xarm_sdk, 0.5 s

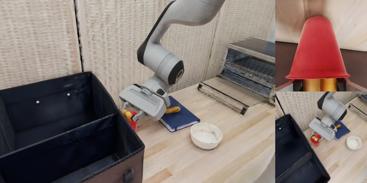R 463 196 93, -16 89 -42, -98 -17 1, 42. Camera -78 520 556, 72 -48 -50, -55 -84 2
arm.set_servo_cartesian([463.1, 196.3, 93.3, 178.6, 65.3, -81.3])
arm.set_gripper_position(458)

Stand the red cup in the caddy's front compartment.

arm.set_servo_cartesian([464.0, 196.3, 93.7, 179.6, 65.0, -80.4])
arm.set_gripper_position(621)
